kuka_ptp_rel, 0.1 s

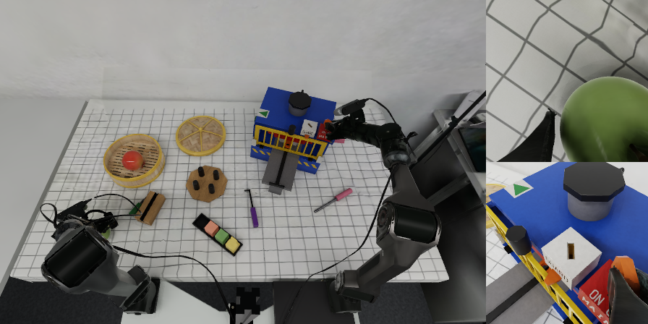R joints -14 98 -81 53 46 -72, 479 -287 253, 71 41 -58, 50 -87 0, 9. L joints 52 83 -30 -20 23 32, 181 489 41, 27 20 -94, 59 -81 0, 96. Camera -104 22 910, 55 -2 -84, 0 -100 2

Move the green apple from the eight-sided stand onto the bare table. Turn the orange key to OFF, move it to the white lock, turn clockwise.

R: PTP_REL {A1 -0.05, A2 -0.01, A3 -1.71, A4 -1.12, A5 1.17, A6 1.62}
R: GRIP(0.0)
L: PTP_REL {A1 0.15, A2 -0.80, A3 -0.29, A4 0.69, A5 1.15, A6 -0.61}
L: GRIP(98.5)
